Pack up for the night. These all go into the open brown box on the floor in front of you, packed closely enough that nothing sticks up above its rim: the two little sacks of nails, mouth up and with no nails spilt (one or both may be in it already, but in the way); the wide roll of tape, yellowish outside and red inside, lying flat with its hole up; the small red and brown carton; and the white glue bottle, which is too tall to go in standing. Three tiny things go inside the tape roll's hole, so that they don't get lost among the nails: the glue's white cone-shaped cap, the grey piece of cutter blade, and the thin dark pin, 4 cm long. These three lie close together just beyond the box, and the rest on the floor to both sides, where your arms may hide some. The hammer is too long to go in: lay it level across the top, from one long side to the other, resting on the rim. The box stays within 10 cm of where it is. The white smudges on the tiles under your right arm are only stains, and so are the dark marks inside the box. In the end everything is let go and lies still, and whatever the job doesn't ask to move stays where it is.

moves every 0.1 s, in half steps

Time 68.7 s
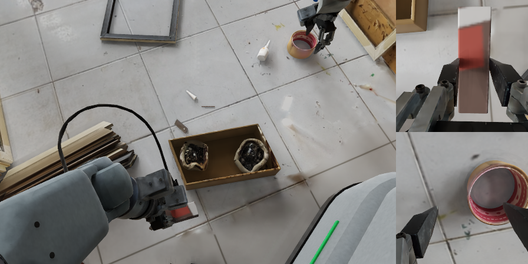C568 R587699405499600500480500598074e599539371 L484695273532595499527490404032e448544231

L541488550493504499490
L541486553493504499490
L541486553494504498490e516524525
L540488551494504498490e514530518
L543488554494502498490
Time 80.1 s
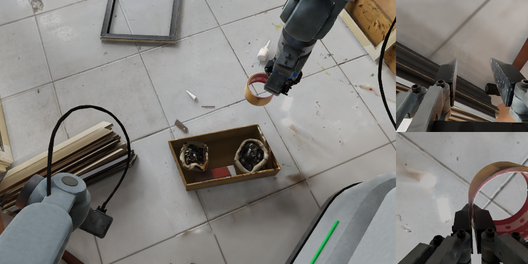C568 R551693358500600500412500547004e574530369 L419702273472596506462495408036e448561210

R455482442500472500496 L429508472508512509500
R458484442500472500496e465494488 L429508472508514509500
R457484440499470501496e465496488 L430510467506514508500
R457484440499472501496 L431512466506514508500
R458484442500472500496 L436512470508512509500
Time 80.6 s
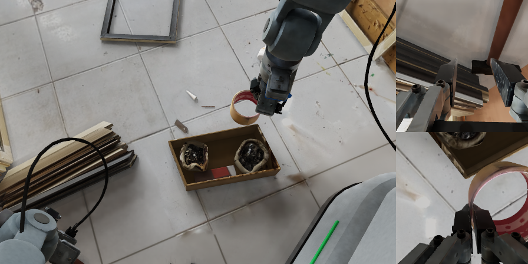C568 R540689343500600500403500524004e563528365 L402703268467592519450499413036e448560204

R457484443500470500496 L439512470506510508500e506516478
R457482443500470500496 L455510476503508505500
R457482446500472500496 L465506482504504504500
R474488466500484500496e481498488 L483504493
R477494472500486500496e488504492 L494504492
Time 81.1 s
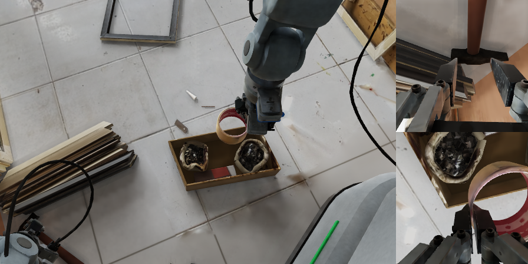C568 R530686330500600500400500500004e551527359 L391704264464590525444501417036e449563201

R478498470500484500496 L501504496
R472496465499482501496 L503504497
R483498480500488500496 L503504497
R489506488500490500496 L503504497
R490512491501490501496e499518499
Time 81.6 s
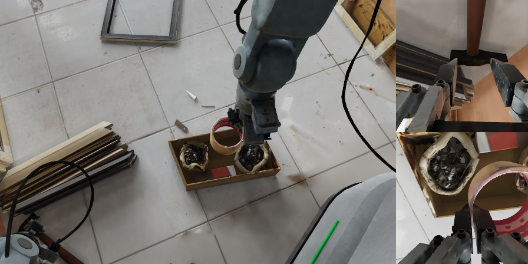C568 R525686324500600499401500488004e546528356 L392705264464590525444501417036e449563201

R491514489501492501496e503522503
R494512489500494500496
R493510493500494500496
R493510493500494500496
R493510493500494500496e504518504
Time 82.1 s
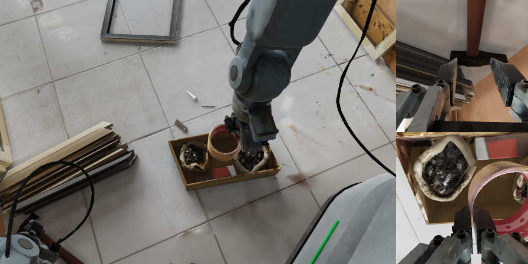C568 R524689321500600499401500483004e545531356 L392705264464590525444501417036e449563201

R494508495500494500496e510518506
R496504499
hold
R499500504
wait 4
R503516503
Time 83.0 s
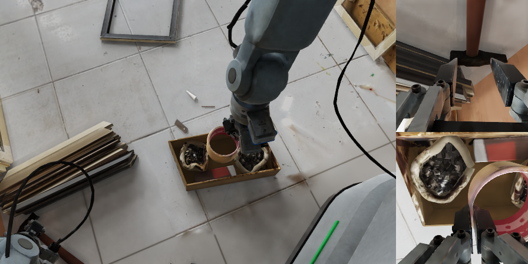C568 R523690321500600499402500480004e546534356 L392705264464590525444501417036e449563201

R506534505
R506550505
R503550505e510552501
R499540504e516544503
R499532501
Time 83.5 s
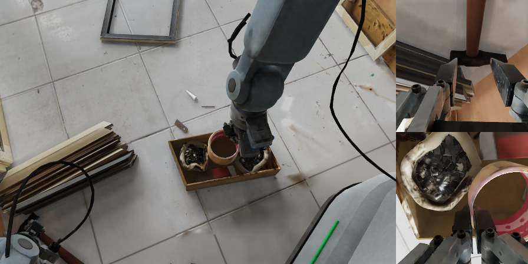C568 R524700322500600499402500480004e548544356 L392705264464590525444501417036e449563201

R497528500
R499524499
R496518499
R496516499e513522503
R497516497e516524503
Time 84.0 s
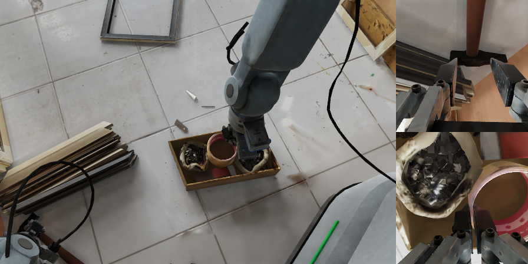C568 R524705322500600499402500480004e548549356 L392705264464590525444501417036e449563201

R500516497
R499516499
R499510499
R499504499
hold
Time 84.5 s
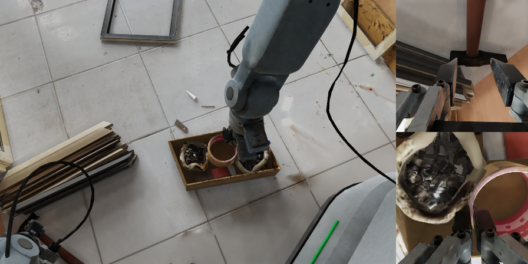C568 R524708323500600499402500481004e549551356 L392705264464590525444501417036e449563201

R497500497
R497500497
R497500497
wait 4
R500500500500500500514
R500500500500500500509
R500500500500500500506
hold
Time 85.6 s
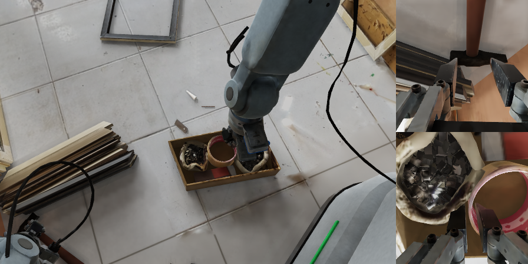C568 R524708322500600499402500480013e549551356 L392705264464590525444501417036e449563201

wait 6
R500486500
R501470501
R505450512500504500500
R508440524500506500500
R517450542500510500500
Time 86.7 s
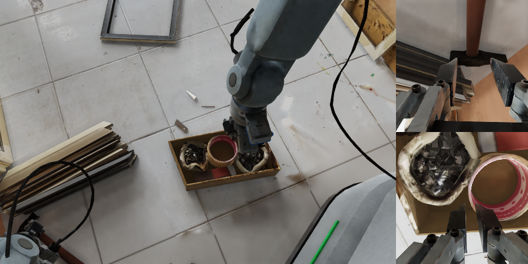C568 R524700324499600499402499482013e552544359 L392705264464590525444501417036e449563201

R523464552500512500500e552468532
R529482563501514499500e556482531
R524492564500514500500
R521498567500514500500
R520502574501516499500
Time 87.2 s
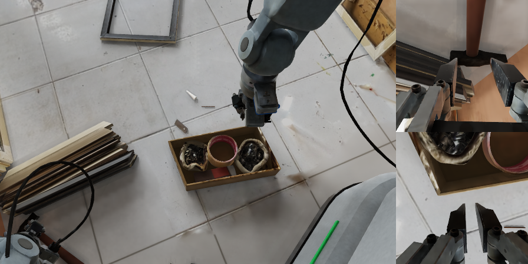C568 R530695339499600499400499493013e563539365 L392705264464590525444501417036e449563201

R523502574501516499500
R523500574500514500500
R526500574500514500500
R524502575503516500500
R523502574503516500500
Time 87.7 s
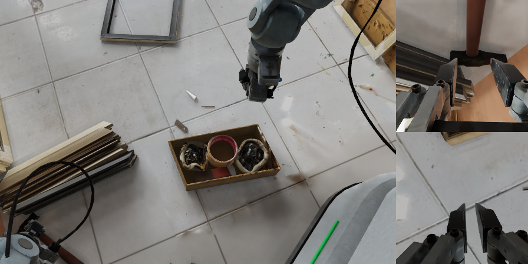C568 R535696357499600499400499507013e573538368 L392705264464590525444501417036e449563201

R524502572500514500500e542504510
R526502574500514500500e543506509
R524502572501516499500
R521502570501516499500
R523502571500516500500
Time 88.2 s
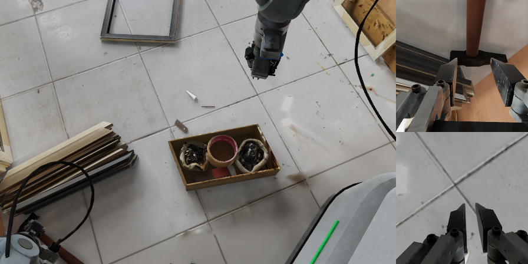C568 R540696374499600499402500519013e580539370 L392705264464590525444501417036e449563201

R527502572500516500500
R528502573501514499500
R525502571503514500500
R524502572503516500500e526516501
R527502572500516500500e524520500
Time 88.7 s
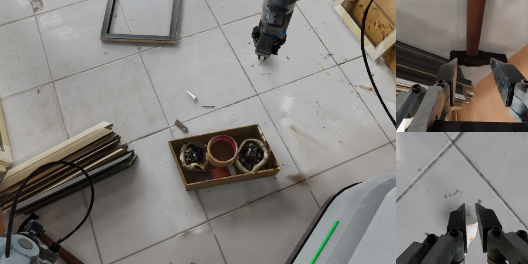C568 R546697391499600500405499531013e585542370 L392705264464590525444501417036e449563201

R524502572500514500500
R517500547501510499500
R515504540501508499500
R513508536500508500500
R518508543500510500500
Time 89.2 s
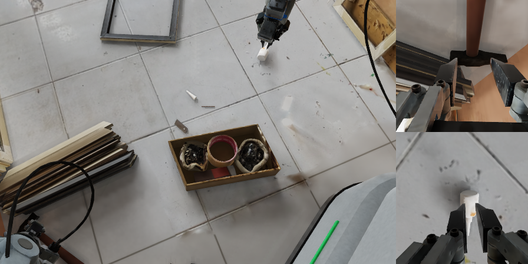C568 R550698402499600500407499538013e586545370 L392705264464590525444501417036e449563201

R511504526500506500500
R507510519501504499500
R503516511500504500500
R506516511500506500500
R508514512
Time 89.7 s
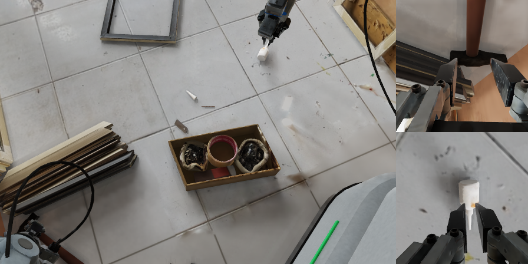C568 R552701407499600500409499542013e585550369 L392705264464590525444501417036e449563201

R502512510
R503512508500504500500
R505512510
R505510507
R502504504
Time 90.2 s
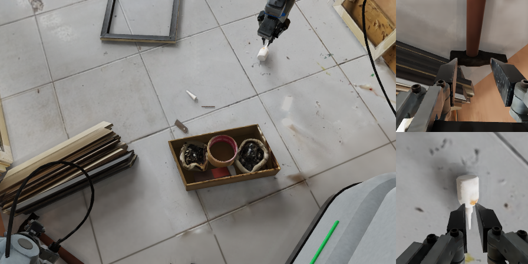C568 R553704409499600500410499544013e584553368 L392705264464590525444501417036e449563201

hold
hold
hold
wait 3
R501516496500500500531
R501530496500498500531
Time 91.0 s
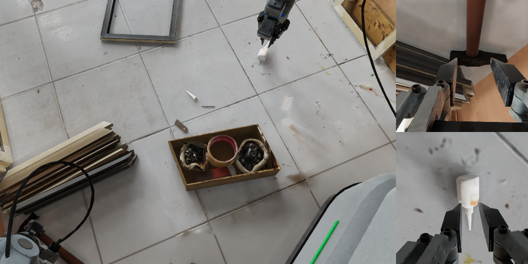C568 R553704409499600500410499544021e584554368 L392705264464590525444501417036e449563201

R502534494500496500523
R501522501500496500507
R500518503
R499516504
R499516501
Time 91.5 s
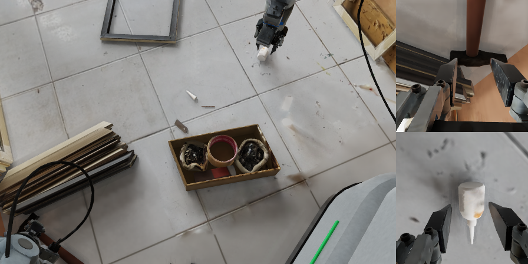C568 R553711408500600499409500542043e581561365 L392705264464590525444501417036e449563201

R500514503
R500514503
R500514503
R499508501
hold
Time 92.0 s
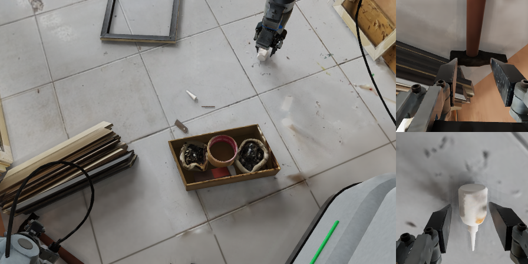C568 R553714408500600499409500542043e580564364 L392705264464590525444501417036e449563201

hold
hold
hold
R499500501500500500460
R499500501500500500460
R500500500500500500468
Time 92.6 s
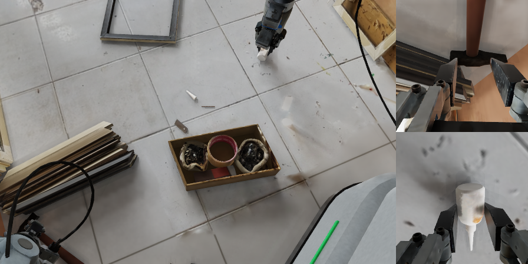C568 R553714408499600500409500542030e580564364 L392705264464590525444501417036e449563201

R501500499500500500471
R501500499500500500471
R500500500500500500471
R500486497500502500490
R500470494
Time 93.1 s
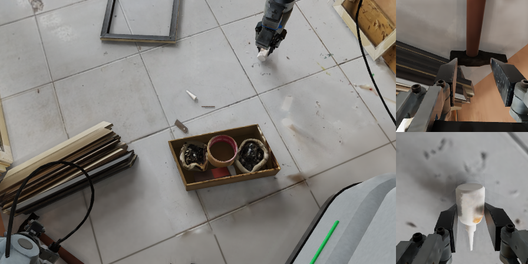C568 R553712408499600500410500543029e581562364 L392705264464590525444501417036e449563201

R489458479499508499490
R479454460497514497490
R469466438497514497490
R466476433497514497490
R467484425496514499490
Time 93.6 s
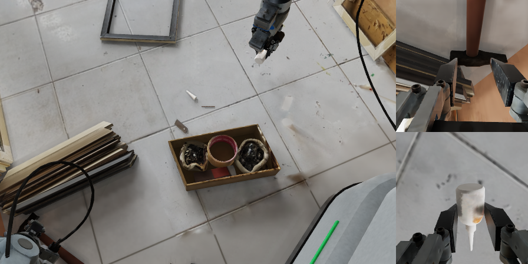C568 R548704397502600499415502553029e583552368 L392705264464590525444501417036e449563201

R468486431496514499490
R469488432497514497490
R466488433497514497490e507498501
R463488430496514499490e507500501
R466490430496514499490
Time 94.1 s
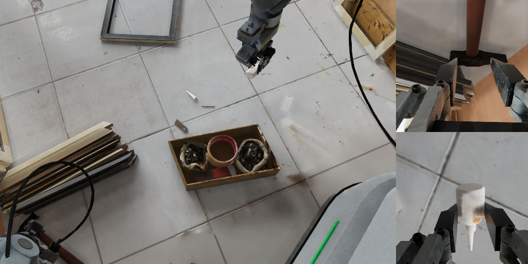C568 R541702381504600496424506565029e583549369 L392705264464590525444501417036e449563201

R470490431497514497490
R463488433497514500490
R462488434497514500490
R465488434497514497490
R465488431496512499490
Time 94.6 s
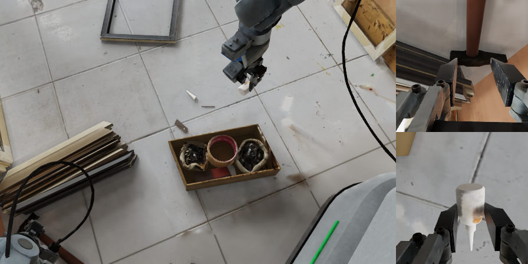C568 R533699365506600494434509574029e581550368 L392705264464590525444501417036e449563201

R465490431497512500490
R469490432497514497490
R469490430496514499490
R466490433497514500490
R472490432496514499490
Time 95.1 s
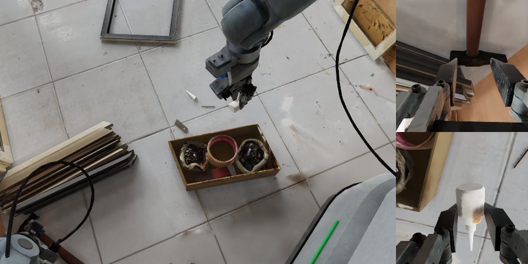C568 R526696349506599491445511582029e578552367 L392705264464590525444501417036e449563201

R467490428496512499490e467500492
R468490434496514499490e461496492
R469488438499512499490
R471488442499514499490
R469488435497512497490e443480486
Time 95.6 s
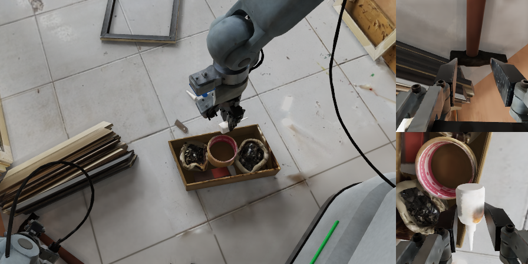C568 R519694333506599486456515588029e571552365 L392705264464590525444501417036e449563201

R471490439499512499490e441480485
R471490442499512499490
R474490442499512499490
R469488438497514500490e461496484
R472488435496512499490e459496483
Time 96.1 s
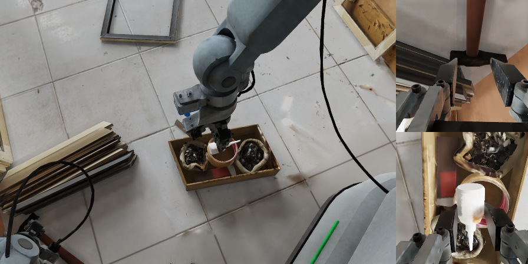C568 R511692317505598483468518593029e559550361 L392705264464590525444501417036e449563201

R482494466
R484498473500506500490
R483500468500510500490e465490482
R481498459497508500490e455484479
R489498482
